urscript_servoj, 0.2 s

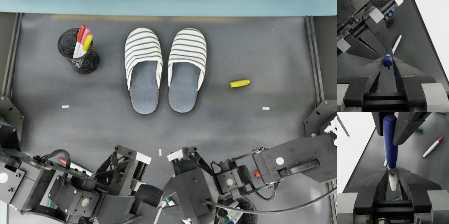R joints 20 -4 25 0 13 0, -169 -4 221, -29 77 -57, 94 34 -1, 10. L joints -24 1 -2 7 56 -4, -173 15 286, -13 -56 -82, -93 35 -9, 12. Camera -159 -21 784, 28 1 -96, 2 -100 -1
servoj([0.3576, -0.0651, 0.4396, 0.0050, 0.2202, 0.0013]) # right
rq_move(215) # right
servoj([-0.4135, 0.0209, -0.0375, 0.1295, 0.9840, -0.0690]) # left
rq_move(209) # left

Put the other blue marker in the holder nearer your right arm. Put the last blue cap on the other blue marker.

servoj([0.3583, -0.0669, 0.4258, -0.0159, 0.2297, 0.0255]) # right
rq_move(255) # right
servoj([-0.4067, 0.0348, -0.0081, 0.1235, 0.9561, -0.0716]) # left
rq_move(255) # left
